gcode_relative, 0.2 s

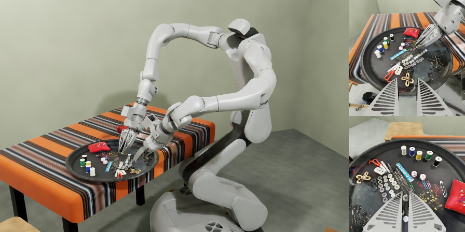R 639 44 47, 50 32 -80, 53 -84 0, 13. L 603 250 101, 29 -60 -74, -90 -44 0, 47. Camera 985 1677 826, -33 -88 -34, -94 35 0

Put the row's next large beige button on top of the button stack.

T1 G91 G1 X-6.1 Y-26.6 Z-0.7 A0.0 B0.0 C0.0 S10.6
T2 G91 G1 X0.0 Y0.0 Z0.0 A0.0 B0.0 C0.0 S48.4
